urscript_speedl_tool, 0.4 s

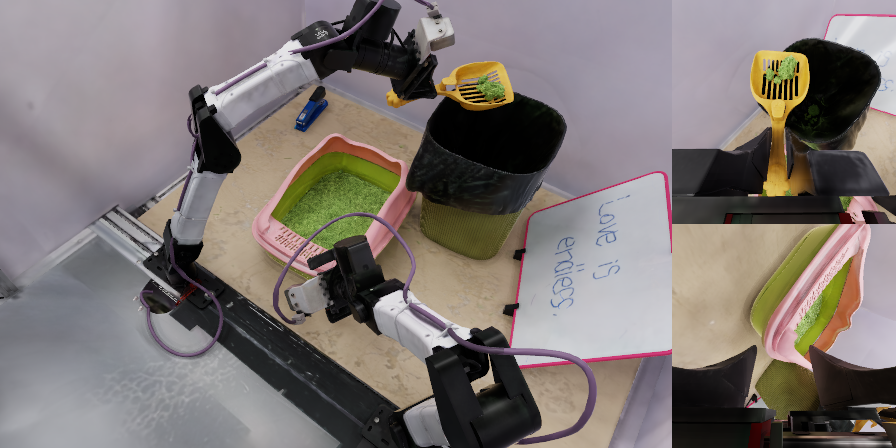R 18 834 562, -35 68 64, -33 -73 60, 79. L 183 571 807, 89 39 23, 15 22 -96, 22. Camera 938, 0 78 63, 100 0 0

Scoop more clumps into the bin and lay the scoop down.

speedl(in_tool([-0.016, -0.017, -0.108, -0.08, -0.11, 0.28]), a=5) # right
rq_move(31) # right
speedl(in_tool([-0.005, 0.003, 0.002, -0.06, -0.07, 1.73]), a=5) # left
rq_move(255) # left
